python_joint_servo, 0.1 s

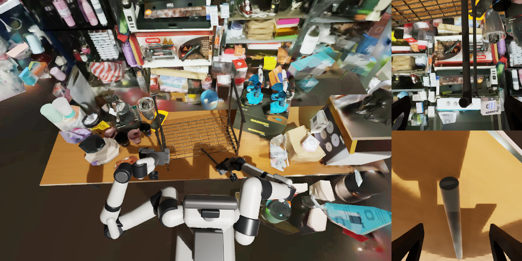R joints -23 50 -58 -111 -130 -43 -12, 364 -98 31, 31 29 -90, -64 77 3, 62. L joints 38 71 116 -142 21 -69 -87, 280 246 477, 77 -1 -64, 2 100 1, 89. Camera -144 29 1389, 50 3 -86, 2 -100 -2
right.servo_j([-0.394, 0.875, -1.012, -1.938, -2.277, -0.759, -0.218])
right.gripper.move(0.062)
left.servo_j([0.665, 1.248, 2.027, -2.482, 0.366, -1.200, -1.518])
left.gripper.move(0.089)

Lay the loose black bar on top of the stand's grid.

right.servo_j([-0.399, 0.855, -1.014, -1.917, -2.314, -0.744, -0.196])
